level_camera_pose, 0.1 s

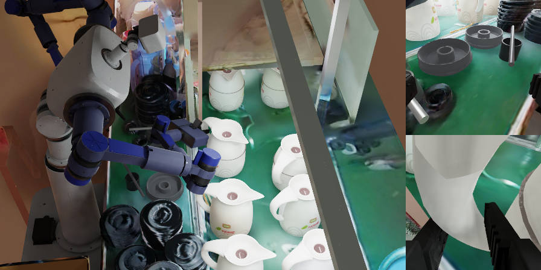R 7 1653 1659, 63 46 63, 71 0 -71, 23. L -363 1648 1693, 69 31 -66, -69 0 -72, 81. Camera 1774, 0 71 70, 100 0 0
R502913665563546563571500429023 L409912673569531434431500428081

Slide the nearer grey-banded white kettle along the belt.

R501913662559545567575500434000 L409912673569531434431501428082
